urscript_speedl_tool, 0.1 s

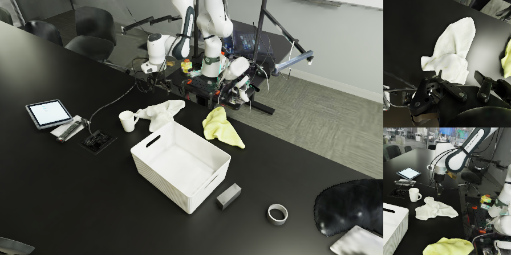R -183 884 1220, 0 100 -1, 95 0 -32, 88. Camera 1061, 0 69 72, 100 0 0

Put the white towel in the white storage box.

speedl(in_tool([-0.003, -0.026, 0.193, 0.00, 0.00, 0.00]), a=5)
rq_move(0)
